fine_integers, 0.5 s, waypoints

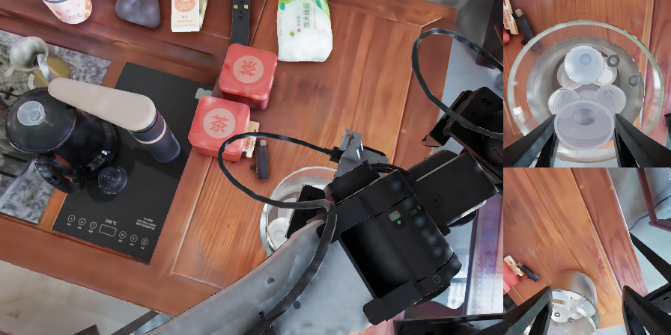R 279 -228 216, 12 4 -99, -69 -72 -11, 63. L 205 -66 170, 15 -4 -99, -39 -92 -2, 51. Camera 173 38 630, 24 -2 -97, -6 -100 1
27883,-22757,21613,-28385,11435,-1442,6272,20506,-6555,17024,30561,-6175,2446,5128

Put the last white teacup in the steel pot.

27887,-22772,21612,-28392,11438,-1451,6212,19857,-6232,15396,29964,-8605,1912,4505
